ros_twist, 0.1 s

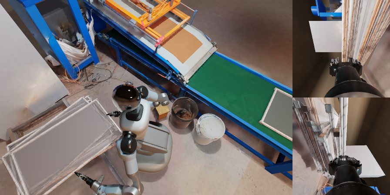R 359 -156 460, 95 33 -1, 2 -2 100, 20. L 449 427 464, 96 -29 0, 0 0 -100, 56. Camera -175 440 1947, 10 -51 -85, -98 -18 0

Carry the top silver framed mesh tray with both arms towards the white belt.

right_twist: {linear: {x: 0.000, y: 0.000, z: 0.000}, angular: {x: 0.00, y: 0.00, z: 0.00}}
right_gripper: {position: 0.000}
left_twist: {linear: {x: 0.173, y: 0.209, z: -0.003}, angular: {x: -0.03, y: 0.07, z: 0.23}}
left_gripper: {position: 0.057}
